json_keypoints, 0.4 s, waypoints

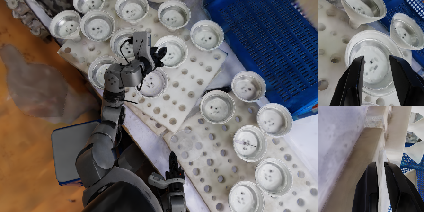R 181 28 15, 54 76 -37, 22 29 93, 10. L 359 310 170, 82 25 -51, 49 -77 42, 30. Camera 132 43 849, 15 18 -97, 77 -64 0
{"right": {"points": [116.8, -62.9, 59.2, 178.0, 23.7, 1.1, 184.8, 32.6, 29.3]}, "left": {"points": [259.7, 279.3, 230.5, 370.8, 290.5, 180.2, 346.5, 328.7, 159.5]}}

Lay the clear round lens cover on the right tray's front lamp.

{"right": {"points": [115.7, -66.0, 71.5, 179.6, 23.6, 21.6, 184.7, 30.6, 48.9]}, "left": {"points": [234.0, 327.0, 235.2, 339.0, 360.8, 181.3, 305.1, 393.0, 159.9]}}
